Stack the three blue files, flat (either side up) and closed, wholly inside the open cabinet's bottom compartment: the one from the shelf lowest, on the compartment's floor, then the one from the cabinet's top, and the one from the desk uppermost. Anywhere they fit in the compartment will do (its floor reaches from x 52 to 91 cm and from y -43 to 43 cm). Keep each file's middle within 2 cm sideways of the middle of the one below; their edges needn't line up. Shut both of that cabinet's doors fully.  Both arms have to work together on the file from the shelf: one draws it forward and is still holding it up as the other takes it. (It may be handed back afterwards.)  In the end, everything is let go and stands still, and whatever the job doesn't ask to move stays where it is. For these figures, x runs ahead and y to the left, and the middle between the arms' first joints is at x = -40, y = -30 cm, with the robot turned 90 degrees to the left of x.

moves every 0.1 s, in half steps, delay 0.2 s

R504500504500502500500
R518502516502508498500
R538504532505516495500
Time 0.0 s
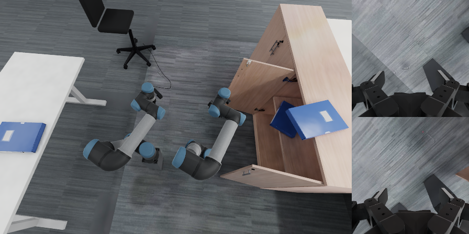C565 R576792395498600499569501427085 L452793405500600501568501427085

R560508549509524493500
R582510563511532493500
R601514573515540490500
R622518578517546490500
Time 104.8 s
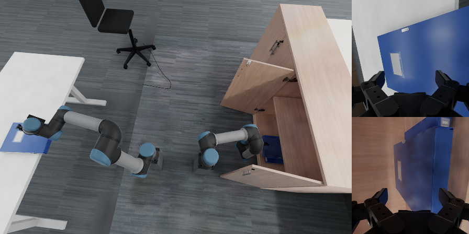C565 R745932368591540492460592503085 L248764338431572505571569487085

L603500500500472534500
L610502491504474534500
L607504484506476532500
L598506478507478529500
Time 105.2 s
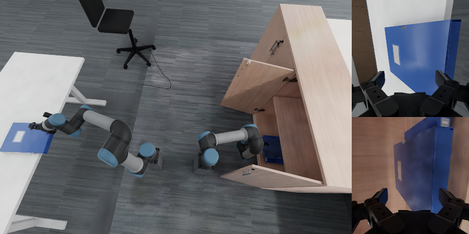C565 R745932368591540492460592503085 L267764340417554489555584499085

L578506479507482523500
L551506486504490514500
L521506493503496506500
L506504497
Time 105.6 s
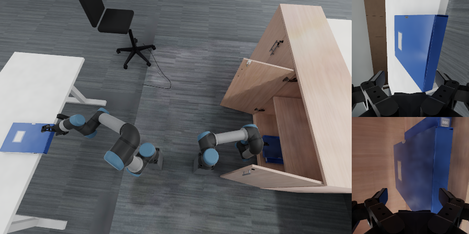C565 R745932368591540492460592503085 L282764336411541481540591508085

L502506498
L502506498
L500506498
L500506498
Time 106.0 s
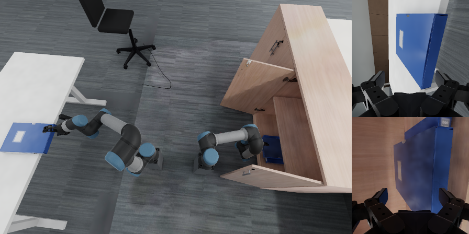C565 R745932368591540492460592503085 L283764336410540481540591509085

L500504498
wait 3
L494512499498500504500
L486520498497500510500
L482528498495500513500
L482526498495500513500
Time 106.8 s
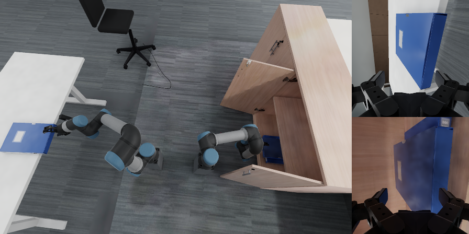C565 R745932368591540492460592503085 L283765336410539481538592508085

L483526496497500512500
L481526494498500514500
L481528494498500514500
L483526496495498513500
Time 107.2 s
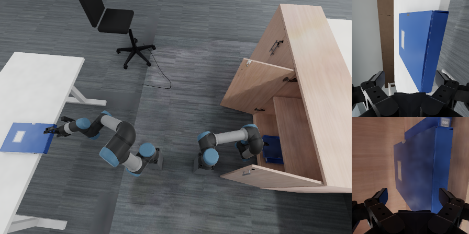C565 R745932368591540492460592503085 L279770335407531481530595506085

L485526496495498513500
L483526496495500513500
L481528496498500514500
L483528496497500512500
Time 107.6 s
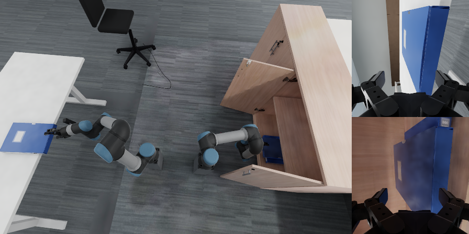C565 R745932368591540492460592503085 L276775335404521480520598504085

L483526496498500514500
L481524496498500514500
L479524496498500514500
L480524498498500514500
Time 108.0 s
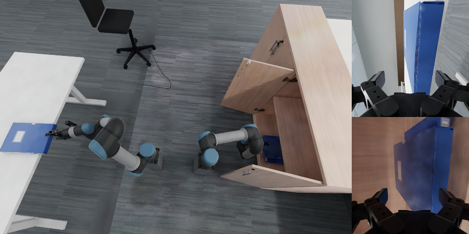C565 R745932368591540492460592503085 L273779334403513480513599503085

L488516497497500508500
L484514498499500508500
L481512496499500506500
L473518495497500510500
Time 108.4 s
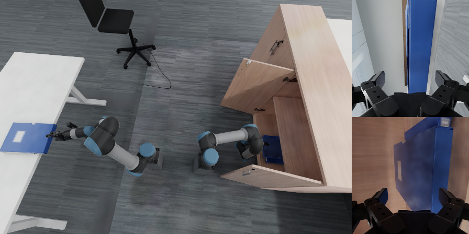C565 R745932368591540492460592503085 L270783333402506480506600501085

L481514494497500508500
L477510495
L473504495
L469502496
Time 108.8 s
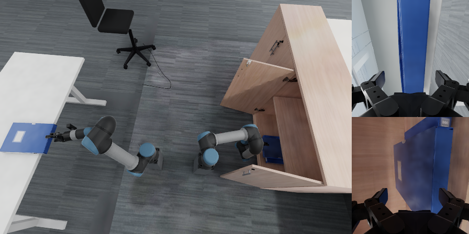C565 R745932368591540492460592503085 L267786332402501480501600500085

L477502497
L479502496
L479502496
L477502497
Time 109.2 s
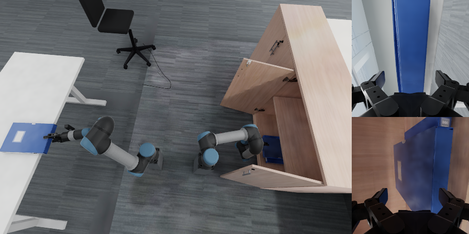C565 R745932368591540492460592503085 L263787332402500480500600500085

L479502496
L479502496
L486502498
L492500499500498500460
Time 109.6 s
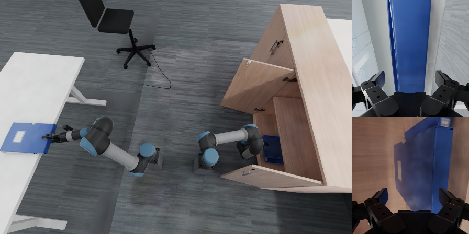C565 R745932368591540492460592503085 L259787331402500480500600500085

L498500500500498500460
L498500500500500500460
L498500502500502500460
L498500504500500500460
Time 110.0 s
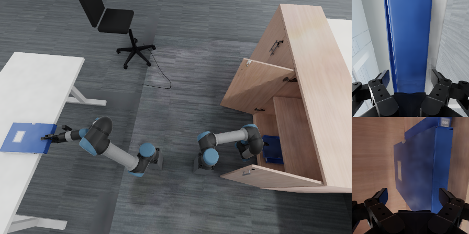C565 R745932368591540492460592503085 L258788330402500479500600500056

L500500502500500500460
L500500500500500500466
L500498500500500500465
L500498500500500500465
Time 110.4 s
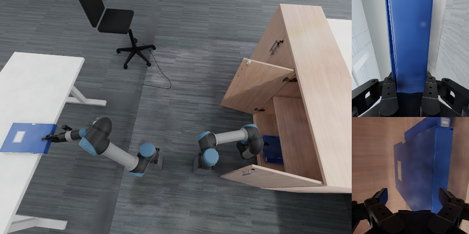C565 R745932368591540492460592503085 L258788331402500479500600500035

L500498500500500500465
hold
hold
hold
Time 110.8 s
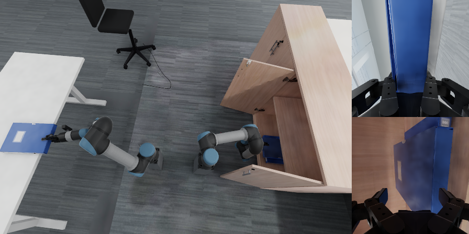C565 R745932368591540492460592503085 L258788331402500480500600500035

hold
L502488500
L504476502
L504476502
L506476501
L506474501
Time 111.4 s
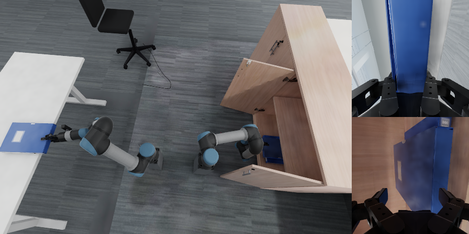C565 R745932368591540492460592503085 L258785331402500479501600500035

L506478501
L502490504
hold
hold
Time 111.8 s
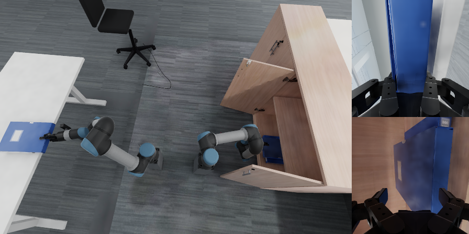C565 R745932368591540492460592503085 L259781331402500479501600499035

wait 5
L502498514502504502490
L505492558502512504490
L512484621505528505490
L526474690507544505490
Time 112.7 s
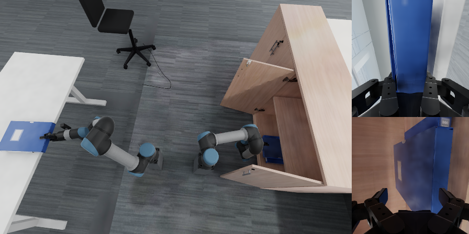C565 R745932368591540492460592503085 L259781333402500481500600500035

L551464750511558507490
L587458798513570509490
L568472702509548507490
L598468718509556507490
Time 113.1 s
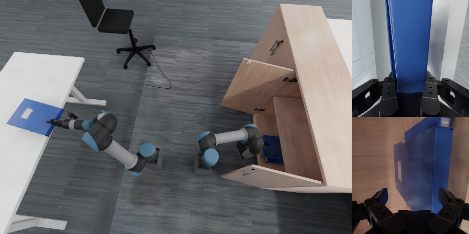C565 R745932368591540492460592503085 L265776369400496509497600505035

L647458761513568507490
L636462730511560505490
L673460723511564505490
L735454740513578507490
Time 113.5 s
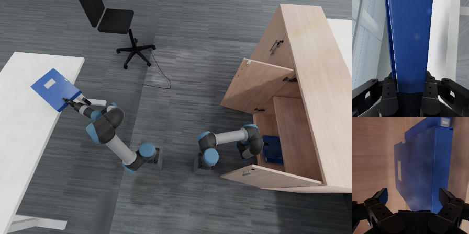C565 R745932368591540492460592503085 L286770414412490547496599514035

L710460709511570505490
L741458683513572505490
L802452674513584505490
L771458650513572505490
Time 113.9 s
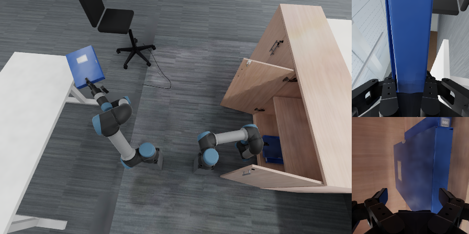C565 R745932368591540492460592503085 L324762453441483579501598522035

L786462608510572503490
L832458580511582505490
L794464566508574503490
L786466521508572503490
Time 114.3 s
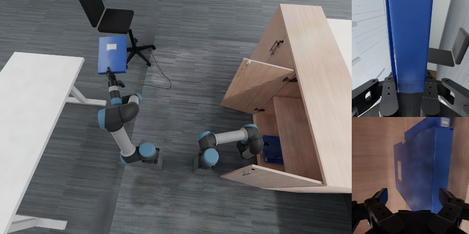C565 R745932368591540492460592503085 L374754477482475595509596527035

L812468486510578503490
L774472484508568503490
L750476451508564503490
L754478420508568503490
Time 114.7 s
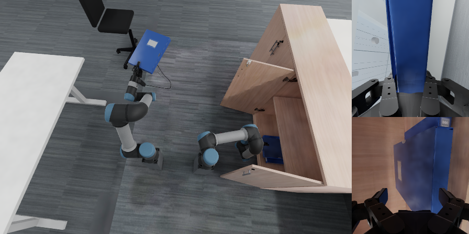C565 R745932368591540492460592503085 L433748482531470590520595525035

L721480426508560503490
L687486414506554503490
L677486399506554503490
L716484364509568505490
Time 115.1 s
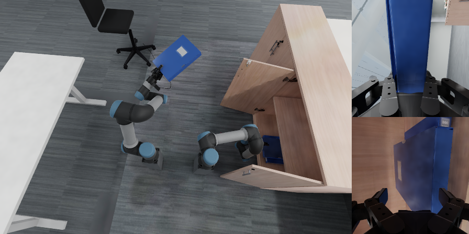C565 R745932368591540492460592503085 L475744470563466570527594521035

L661490379506554503490
L614496404504540504490
L565498438502524502490
L527500473502512502490
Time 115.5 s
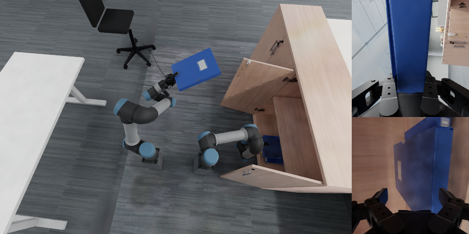C565 R745932368591540492460592503085 L506741449584466543531594515035

L505500493
hold
hold
hold
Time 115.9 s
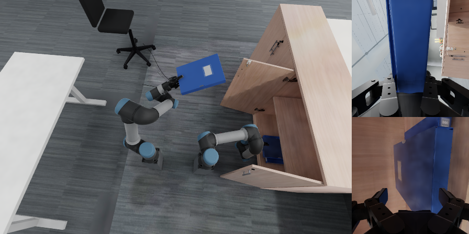C565 R745932368591540492460592503085 L512741444587466535532594513035

L505502505
L520508518498502502490
L543518537498504504490
L569528558497506506490
L593540574497510506490
L614552583497512508490
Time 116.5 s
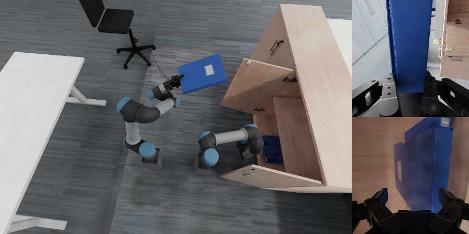C565 R745932368591540492460592503085 L517743448588467534530594512035

L633568587497514510490
L651584587497516512490
L665602585497518512490
L674618576498520514490
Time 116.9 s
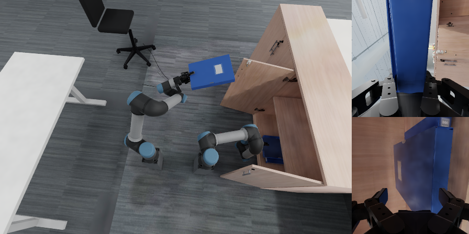C565 R745932368591540492460592503085 L537752462592473528526596508035

L681634565498520514490
L683648549498520514490
L681660533498522514490
L675668516498522514490
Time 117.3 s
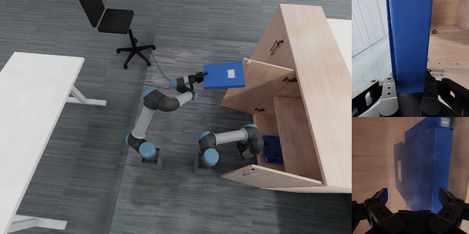C565 R745932368591540492460592503085 L569773476597481517518598504035

L665672499500522514490
L653674484499520512490
L637672470499520512490
L622666460499520512490
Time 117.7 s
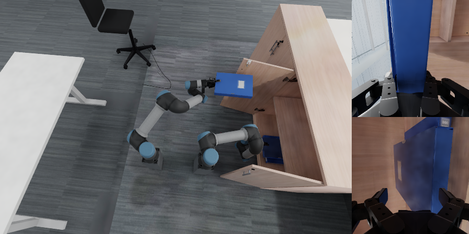C565 R745932368591540492460592503085 L600803479599490504510599501035

L603654452499518510490
L587640448499516508490
L569620450499514508490
L553598456501512506490
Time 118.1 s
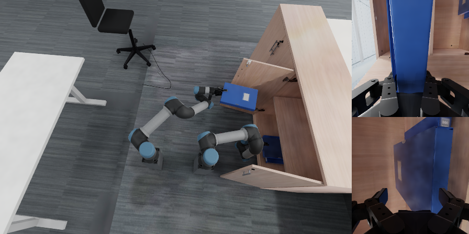C565 R745932368591540492460592503085 L622832472600496492504600500035

L536576464501510506490
L521550475500506502490
L509524487
L504510496
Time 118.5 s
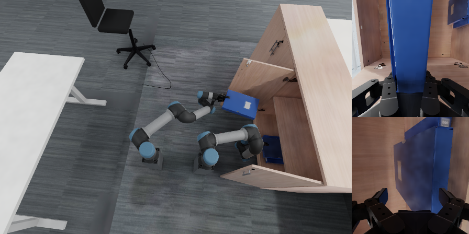C565 R745932368591540492460592503085 L631848464599500485500600500035

L502506498
L502504498
L500504498
L500504498
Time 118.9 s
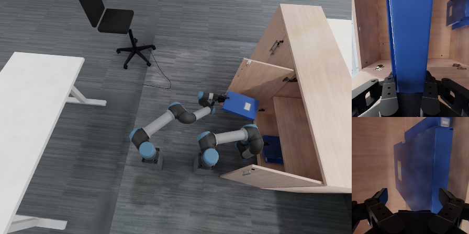C565 R745932368591540492460592503085 L631849464599500484500600500035

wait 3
R496494500
R488482503502496498500
R477460507505492491500
R465436510508486485500
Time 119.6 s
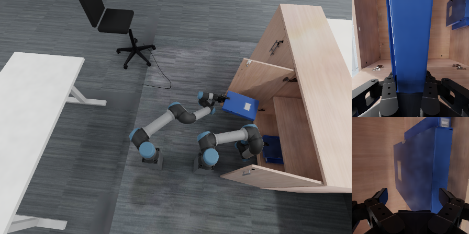C565 R744932368591540492460592503085 L631849463599500484500600500035

R451414512512482480500
R437396513511478477500
R421378517511476475500
R410364519511476471500
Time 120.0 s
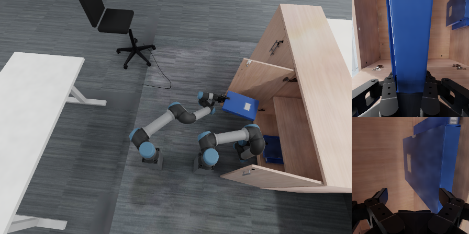C565 R737921370595532503468595505085 L631850463599500484500600500035

R396352520510474469500
R386346521508472467500
R378342524504472467500
R376344525502474470500
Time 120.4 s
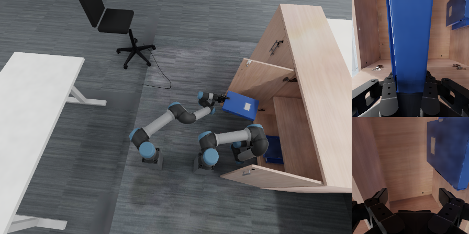C565 R716893374597511522487599508085 L631850463599500484500600500035

R376352523500476470500
R382366522499476472500
R392382521499480474500
R407402517497484478500
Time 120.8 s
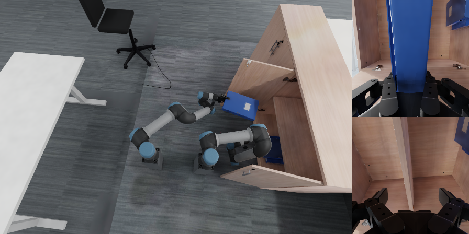C565 R696870378593495536503600508085 L631850463599500484500600500035

R429424512498488484500
R459452507499492490500
R482478502
R498492500
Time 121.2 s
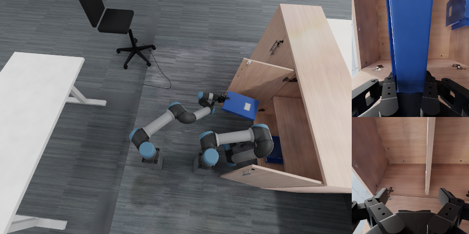C565 R680853381587484546514599508085 L631850463599500484500600500035

R500496500
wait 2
R497498508498496500500
R484498536494484503500
R464498575491468507500
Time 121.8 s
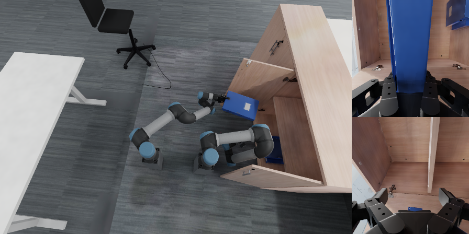C565 R678851382587483547515598508085 L631850463599500484500600500035

R440498606489452509500
R419496620487442512500
R401494620487436512500
R390492609489438509500
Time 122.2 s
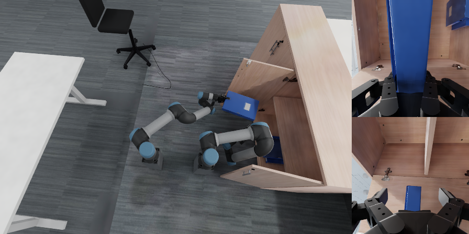C565 R669852398572491569508600505085 L631850463599500484500600500035

R390490589491442509500
R405488563495454507500
R438490537496470504500
R472494517498486502500
